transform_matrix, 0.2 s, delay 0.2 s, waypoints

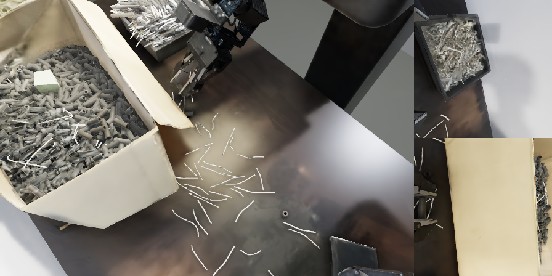R 216 -171 52, 70 -15 -70, -21 -98 0, 31. L 359 335 142, 79 -22 -58, -28 -96 -2, 107. Camera 458 180 620, -31 -34 -89, -75 67 0
right matrix: 0.683 -0.210 0.700 0.216 -0.147 -0.978 -0.150 -0.171 0.715 -0.001 -0.699 0.052; gripper: 0.031
left matrix: 0.552 -0.278 0.786 0.359 -0.177 -0.960 -0.216 0.335 0.815 -0.020 -0.580 0.142; gripper: 0.107

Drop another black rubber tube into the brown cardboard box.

right matrix: 0.692 -0.208 0.691 0.205 -0.151 -0.978 -0.143 -0.169 0.706 -0.005 -0.709 0.056; gripper: 0.000
